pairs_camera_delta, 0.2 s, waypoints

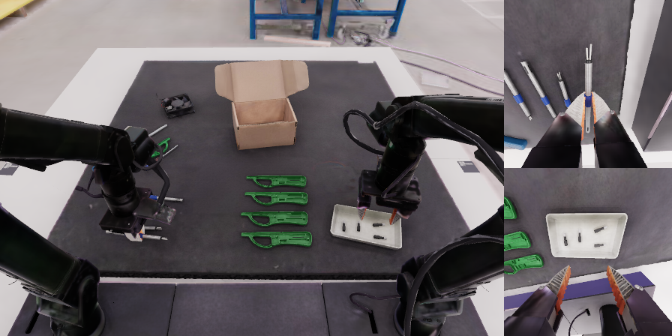R 257 95 663, 1 74 68, 97 15 -18, 55. L -242 138 690, 1 73 68, -16 68 -72, 9. Camera 623, -1 -73 -69

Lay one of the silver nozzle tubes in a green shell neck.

R: grip=+1 | L: position x=+41 y=-13 z=-11 rotation rx=+0.0 ry=-2.0 rz=-2.0 grip=-9
